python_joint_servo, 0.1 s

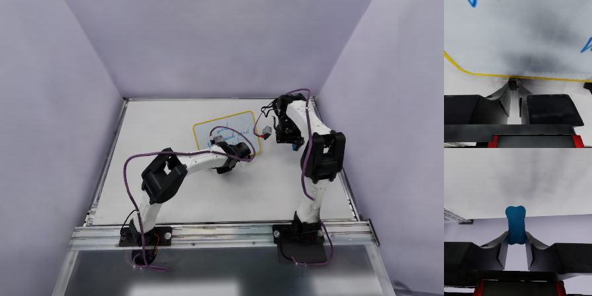R joints 7 118 104 -83 21 -73, 368 -346 129, -6 -37 -93, 99 -13 -1, 33. L joints -54 122 89 -50 -30 -74, 291 2 19, 47 21 -86, 37 -93 -2, 13. Camera -109 9 853, 52 -1 -85, -2 -100 1
right.servo_j([0.130, 2.053, 1.814, -1.452, 0.365, -1.272])
right.gripper.move(0.033)
left.servo_j([-0.941, 2.123, 1.547, -0.871, -0.526, -1.285])
left.gripper.move(0.013)

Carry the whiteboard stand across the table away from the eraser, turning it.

right.gripper.move(0.023)
left.servo_j([-0.949, 2.091, 1.579, -0.936, -0.562, -1.314])
left.gripper.move(0.000)
